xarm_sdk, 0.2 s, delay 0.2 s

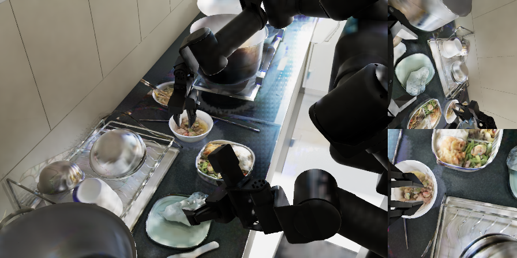R 491 -43 92, 1 0 -100, 97 25 1, 29. L 263 320 214, 79 -24 -56, -28 -96 0, 107. Camera 9 846 913, 34 -68 -64, -90 -45 -1
right.set_servo_cartesian([490.5, -43.4, 91.6, 179.5, 0.0, 104.6])
right.set_gripper_position(234)
left.set_servo_cartesian([262.9, 320.4, 214.2, 179.7, -56.0, -16.2])
left.set_gripper_position(850)

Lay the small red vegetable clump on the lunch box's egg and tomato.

right.set_servo_cartesian([492.1, -46.7, 86.3, 179.6, 0.0, 104.3])
right.set_gripper_position(169)
